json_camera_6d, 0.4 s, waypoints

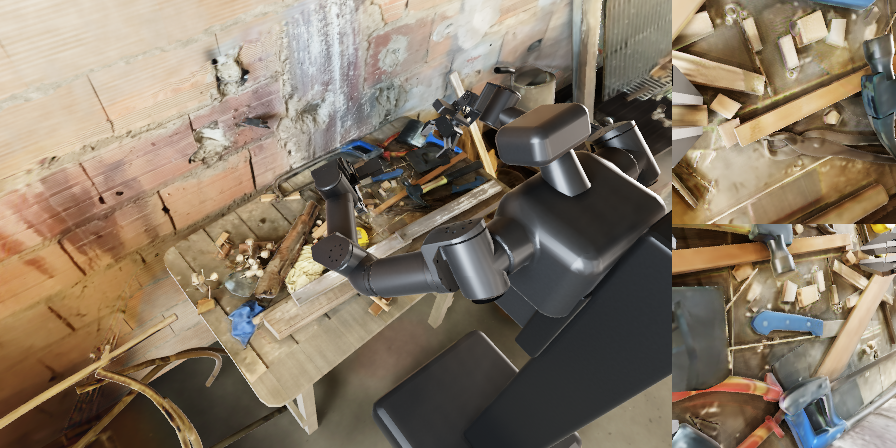R 310 -253 1578, -61 63 48, -36 -76 53, 107. L 79 -49 1477, 41 45 80, 28 77 -58, 16. Camera 1175, 0 -60 -80
{"right": {"position": [0.310, -0.253, 1.578], "rotation": [-0.703, -0.150, -0.695, -0.363, -0.765, 0.532], "gripper": 0.107}, "left": {"position": [0.079, -0.049, 1.477], "rotation": [0.872, -0.453, -0.188, 0.276, 0.770, -0.576], "gripper": 0.016}}

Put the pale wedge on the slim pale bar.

{"right": {"position": [0.310, -0.253, 1.578], "rotation": [-0.702, -0.151, -0.696, -0.363, -0.765, 0.532], "gripper": 0.107}, "left": {"position": [0.080, -0.051, 1.473], "rotation": [0.872, -0.455, -0.181, 0.278, 0.764, -0.582], "gripper": 0.009}}
